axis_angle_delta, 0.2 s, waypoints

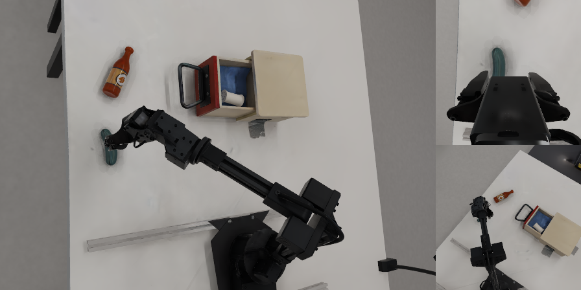R 248 279 64, 0 0 -100, 24 -97 0, 55. Camera 148 501 766, 11 -51 -85, -6 -86 51

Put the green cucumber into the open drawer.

position: -0.1 0.5 0.2; rotation: 0.53 -0.79 -0.31 0.6; gripper: 5.6
